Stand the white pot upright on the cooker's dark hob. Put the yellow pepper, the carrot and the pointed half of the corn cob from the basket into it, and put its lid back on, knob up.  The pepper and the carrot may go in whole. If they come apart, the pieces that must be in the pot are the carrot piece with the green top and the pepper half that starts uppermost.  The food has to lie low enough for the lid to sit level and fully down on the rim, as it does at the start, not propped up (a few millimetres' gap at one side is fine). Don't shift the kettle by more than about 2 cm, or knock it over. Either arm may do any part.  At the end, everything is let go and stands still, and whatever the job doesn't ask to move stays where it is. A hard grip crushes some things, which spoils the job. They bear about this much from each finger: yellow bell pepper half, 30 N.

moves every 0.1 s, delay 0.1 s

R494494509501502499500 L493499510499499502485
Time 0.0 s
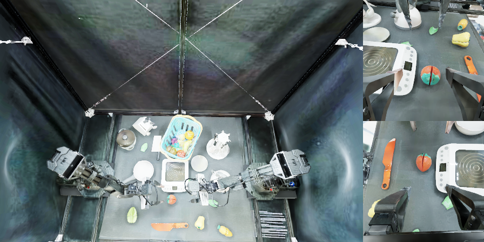C565 R516792281430571488490508599065 L485791280589545500497507600065

R488487517501505499500 L485499519497499504485
R480482527501508499500 L483496525496498504491
R475480530501508499500 L483495527497497503500
R474480532501509499500 L482495525497497503500
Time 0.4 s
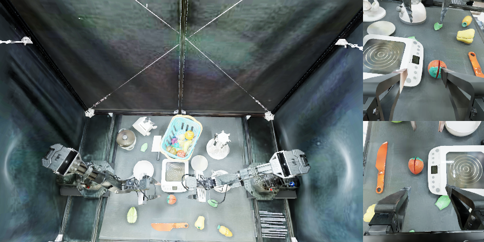C565 R512790288432573493497506600065 L480791286587549500495510599050

R474481532501509499500 L482496524497497503500
R473482532502508500500 L483496524497496503500
R473481532502508500500 L483496524497496502500
R480485521501506500500 L488498517499497502500
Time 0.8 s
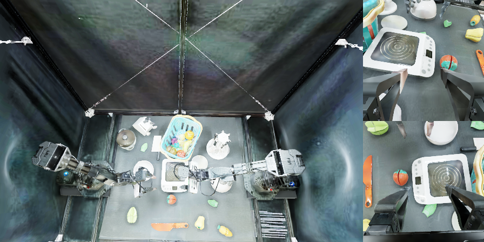C565 R505785299434575502507504600065 L474790295585552502490513599050

R480485522501506500500 L489498517499497501500
R477485526501507500500 L486498519499496502500
R474482531501508500500 L483498525499494502500
R481484523501506501500 L489498517499496501500
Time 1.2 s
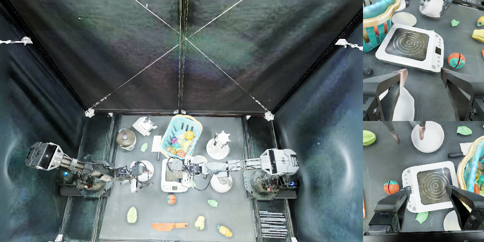C565 R499783308437577508515502599065 L469789301584554505485516598050

R480484523501506501500 L489499517499496502500
R477484525501507500500 L486499519499495502500
R474481532502508500500 L483499524499493502500
R481484525501506501500 L489499517500496501500
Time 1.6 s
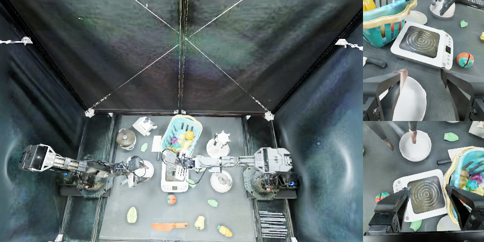C565 R492780317440578515523500597065 L464788308583555509478517596050

R481484524501506501500 L489499517500495502500
R477483527502507501500 L486499519500494502500
R474481532502509500500 L483498524500492502500
R481483523502506501500 L488500517500494502500
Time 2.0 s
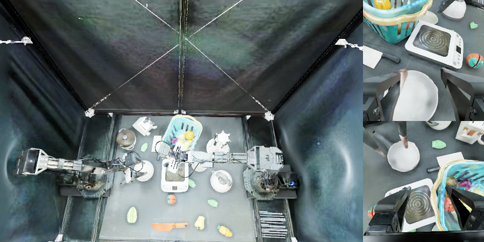C565 R486778326443579521531497595065 L459788314582556514472517594050

R482483524502506501500 L488500517500493503500
R478481527502507501500 L486500519500493503500
R474480533502508501500 L483499524500490503500
R482483524501506501500 L489499516500493503500
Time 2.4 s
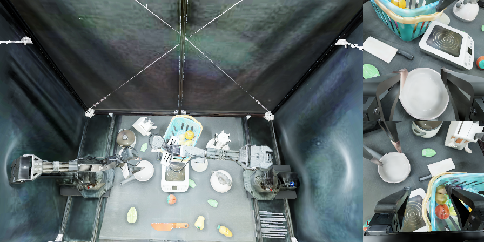C565 R480776335447580527538495592065 L454787321579557520464518592050

R482482525501507502500 L488499517501493504500
R478481528502507501500 L485499520501491505500
R476481530503508501500 L483497525502489505500
R479483529502507501500 L480497529502488507500
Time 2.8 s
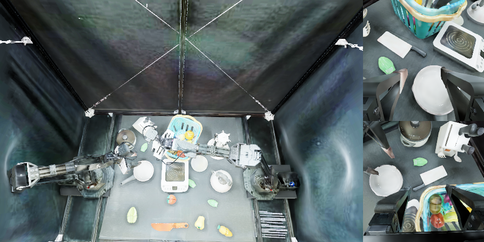C565 R473774345451581532546492589065 L449787327575560527454518587050

R482486527502507502500 L479496533502487508500
R487486517502504502500 L486494526501490506500
R493484508501502503500 L485493528500490507500
R496483502501501503500 L483493531498488508500
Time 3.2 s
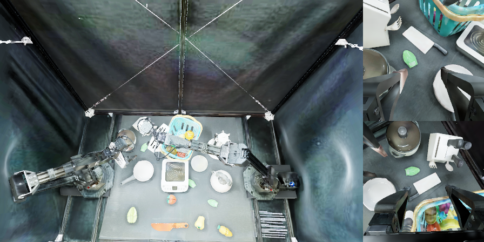C565 R469775353456582537552490585065 L441788336565566537441513579050

R497482501501500504500 L486494527498489507500
R497483500501500504500 L484495527497489508500
R497483500501500504500 L483495529496489510500
R498484500501500503500 L485495526496490508500
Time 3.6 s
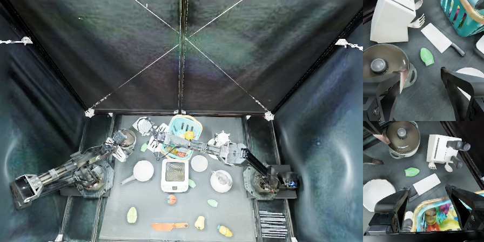C565 R468775353455582537552490585065 L435787344553574543429510570050

R498485499 L486495525496491508500
R499488499 L488496523496493508500
R500491499 L488497523496493507500
R500494499 L490496520497494506500
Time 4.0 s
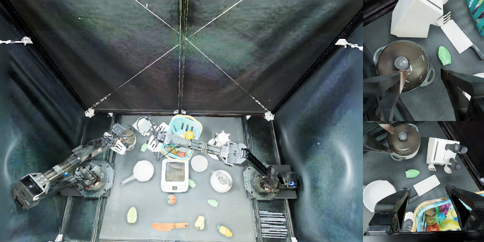C565 R468772354454581537552490585065 L429788352540581543421506561050

R499497499 L494495515498496504500
L496496513498497503500
L497497512498497503500
L496497512498497503500
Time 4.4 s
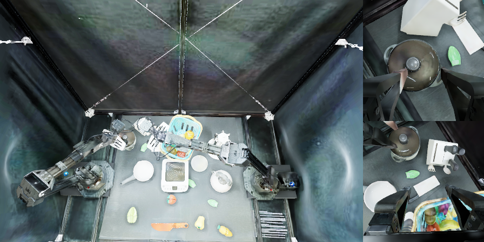C565 R468771354453580538552490585065 L426788355533585541418504557050

L497497511498497503500
L496497512498497503500
L496497511498497503500
L497496510499498502500
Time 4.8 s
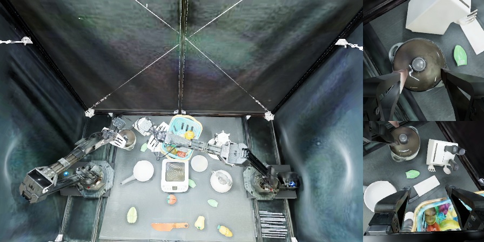C565 R468771353453580538552490585065 L424789357528588539416502554050

L499496508
L501495507
L502495506
L501495505
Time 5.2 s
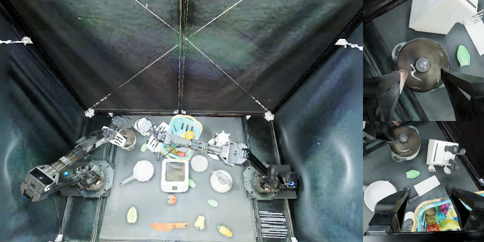C565 R468771353453580538552490585065 L423789358526589538415502553050

L501495505
L501496504
L501498503
hold
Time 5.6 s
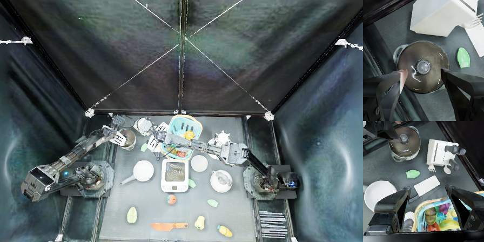C565 R468771353453580538552490585065 L423788360526588539415502553050

hold
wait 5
L501502501
L502505502
L502507502
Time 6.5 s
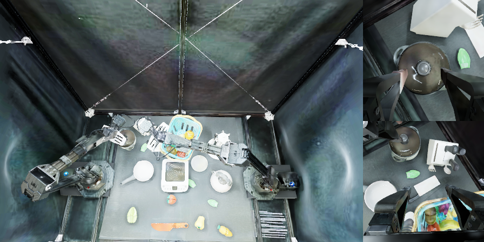C565 R468771353453580538552490585065 L424788360526588539415502553050

L502509501
L501510501
L500511500
L500512499
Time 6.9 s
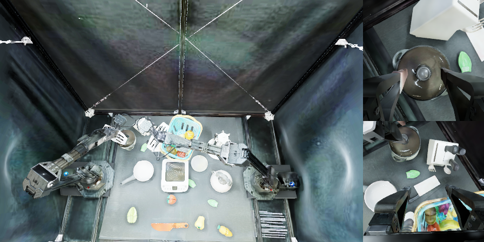C565 R468771353453580538552490585065 L425790362527588540415502553050

L499512498
L499512497
L498512496
L498513496
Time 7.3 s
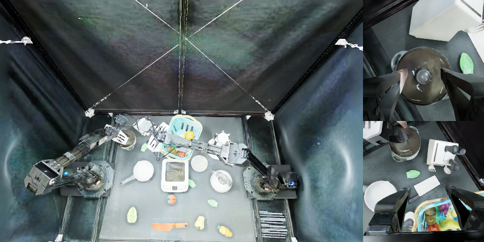C565 R468771353453580538552490585065 L425792363527588540415502553050

L498514496
L498514495
L497513495
L497512495
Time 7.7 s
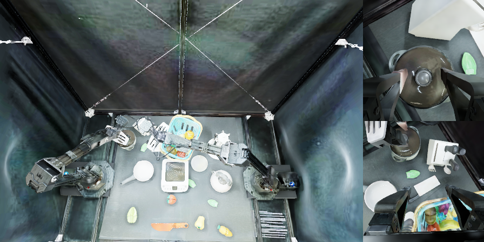C565 R468771353453580538552490585065 L426795363527588540415502553050

L497512494
L497511495
L498511495
L497512494
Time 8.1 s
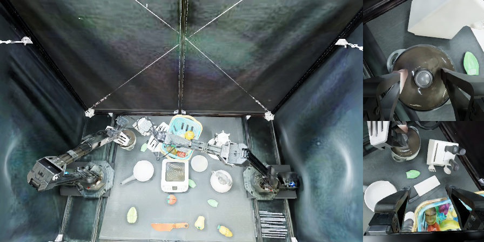C565 R468771353453580538552490585065 L426797363527588540415502553050

L497509495
L497507494
L500500500500500500500
L500500500
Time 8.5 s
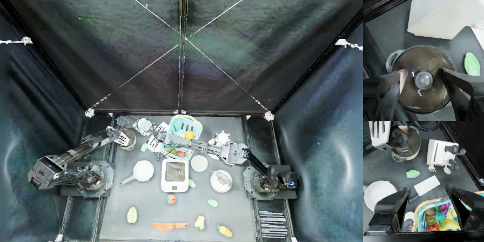C565 R468771353453580538552490585065 L426798364527587541415502553050

hold
L499501499
hold
L498500497500500500492
L496500495500500500492
L497500495500500500484
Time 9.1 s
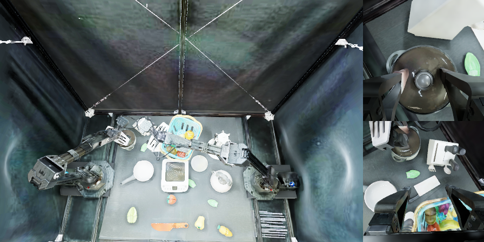C565 R468771353453580538552490585065 L426798364527587541415501553045

L497501495500500500484
L497503495499500501484
L497503496499500501484
L498503496499500500485
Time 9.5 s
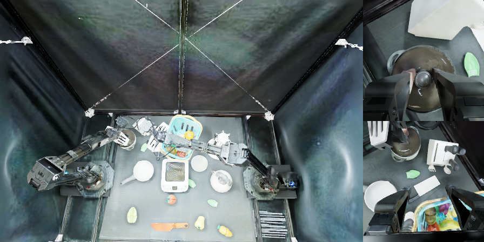C565 R468771353453580538552490585065 L426797363528587541416501554024

L498503496499500500485
L498503496499499500492
L499503497499499500492
L499503497499500500492
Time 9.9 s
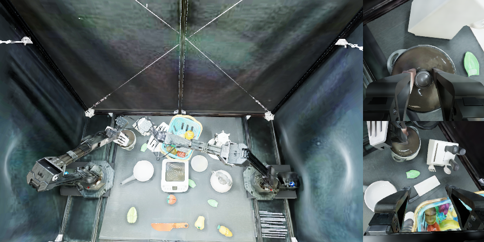C565 R468771353453580538552490585065 L425797363528587541415501553024

L499503498
L499502498
L499502499
L499502499
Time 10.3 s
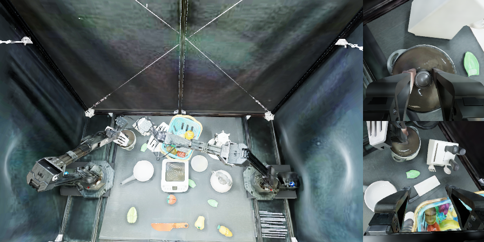C565 R468771353453580538552490585065 L425797363528587541416502553024

L499502499
L499502499
L500497499
L500493499
L500489497
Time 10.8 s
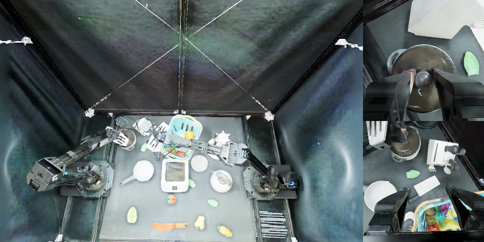C565 R468771353453580538552490585065 L425797363528587541416502554024

L502485498501502500490
L509475492502507499490
L514467486502512499490
L520467477502514499490
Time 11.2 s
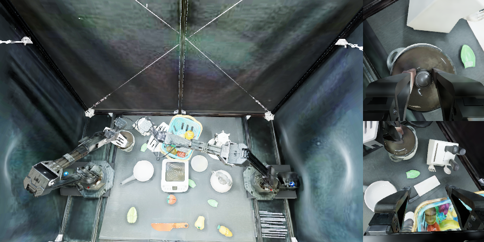C565 R468771353453580538552491585065 L424794359528588538417502556024

L521471472502515498490
L522474470502515498490
L516481482502510498490
L516483481502510498490
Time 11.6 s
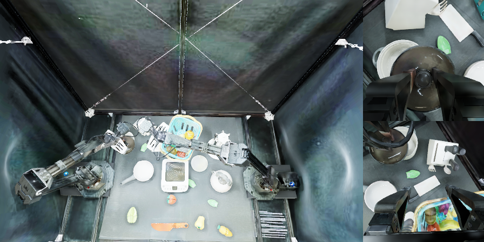C565 R468771353453580538552491585065 L430787348534588532428502570024

L518482476502511498490
L522481469502514498490
L517485479502510499490
L517486479502510499490
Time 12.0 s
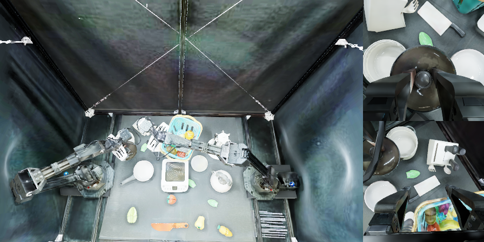C565 R468771353453580538552491585065 L434784338538588527438503578024

L519486475502511498490
L523485467502514498490
L517488478502510498490
L517488478502510498490
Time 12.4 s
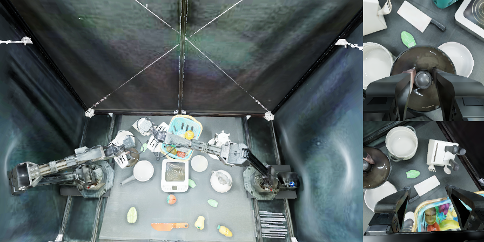C565 R468771353453580538552491585065 L439782328541589522448502586024

L520488473502511497490
L524489464502515498490
L518490476501511498490
L518491476501510498490
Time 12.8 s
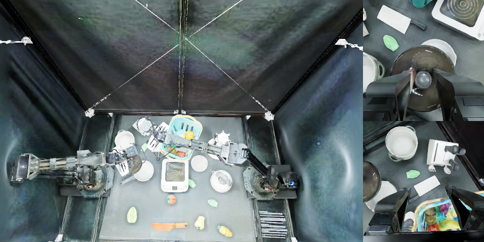C565 R468771353453580538552491585065 L444781318544588517460502592024

L520492473501510498490
L523493462501515498490
L518493474501511498490
L519494475501510497490
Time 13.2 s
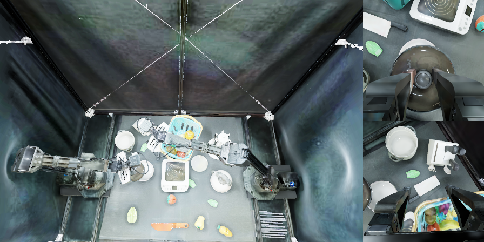C565 R468771353453580538552491585065 L448781308545589511472502596024

L522495471500511497490
L524497461500515497490
L519494472500510497490
L519496473500510497490
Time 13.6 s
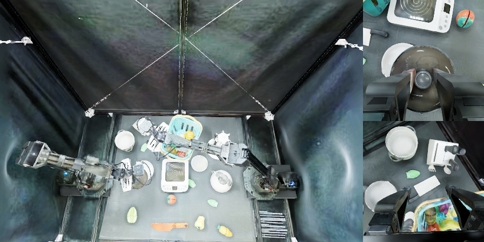C565 R468771353453580538552491585065 L453782298546589505485502599024

L521499470500511497490
L524501462500514497490
L518498472500510497490
L519501472499510497490
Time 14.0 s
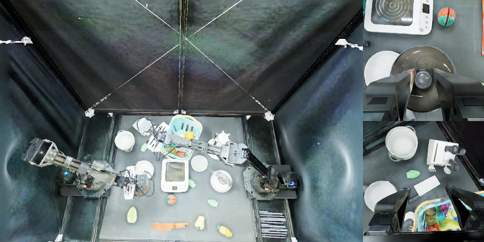C565 R468771353453580538552491585065 L457785289546589500498501600024

L521506470499511497490
L522509463499514497490
L517503472499511496490
L516507475499511497490
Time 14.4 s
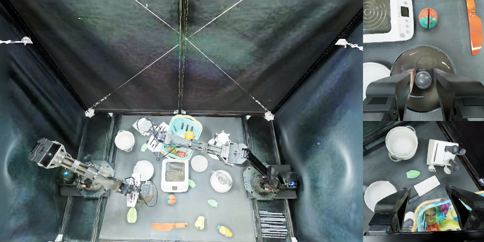C565 R468771353453580538552491585065 L462789280546589494510502600024

L517514473499513497490
L519519469499514497490
L516522472499514497490
L514520479498513496490
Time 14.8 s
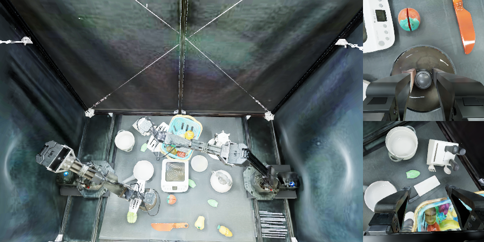C565 R468771353453580538552491585065 L465797272544589488524501597024

L512517485498510497490
L508515489499508498490
L506513492499506498490
L505506495499503498490
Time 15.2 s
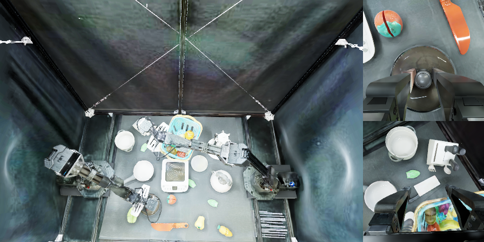C565 R468771353453580538552491585065 L468805267544588482536502593024

L504505497
L504504498
L504505498499501498490
L504505498
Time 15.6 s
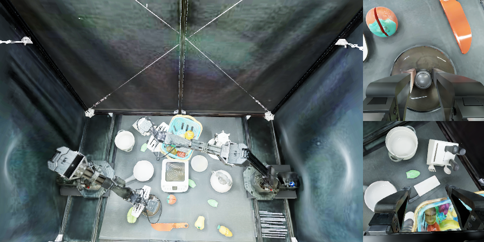C565 R468771353453580538552491585065 L468808267543588481538502593024

L504505498
L504505499500501498490
L504502499
L504499498
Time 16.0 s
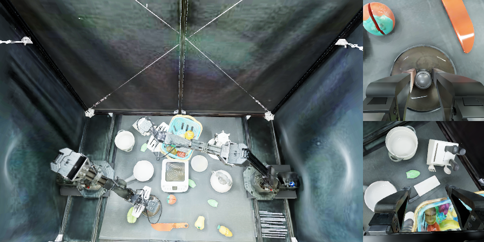C565 R468771353453580538552491585065 L468811266544588480539502592024

L503499499
L502499499
L502499499
L502499499
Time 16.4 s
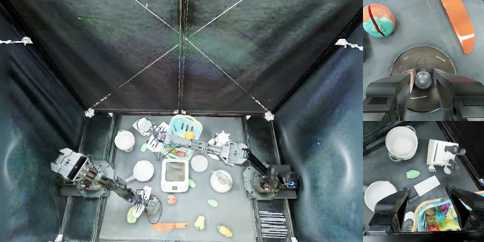C565 R468771353453580538552491585065 L469811266544587480539501592024

L502499499
L502498499
L502499499
L502499499499501500523
L502499499499501500523
L502498500499500500515
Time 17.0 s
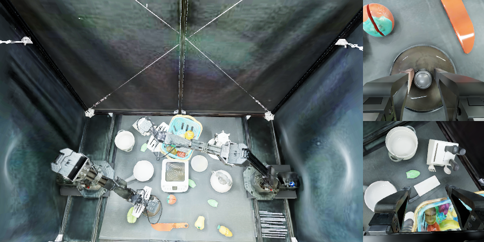C565 R468771353453580538552491585065 L469811266544588480539502592036

L502497500
L502497499
L502498500
L502498499
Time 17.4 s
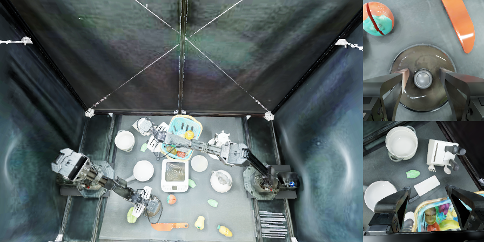C565 R468771353453580538552491585065 L468811266543588479539502592045

L502498500
L502497499
L501487499
L502476499
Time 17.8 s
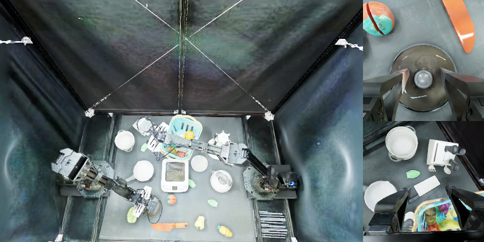C565 R468771353453580538552491585065 L468811267543588479539502592045

L497464506501500501500
L492458513502501503500
L487464522502501504500
L483473528502501505500
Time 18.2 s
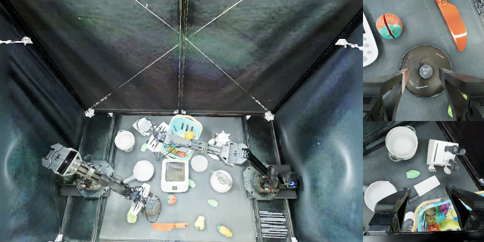C565 R468771353453580538552491585065 L466800270541589481541501591045

L481480531502500505500
L478486532502500506500
L475491533503500506500
L473495534503500507500
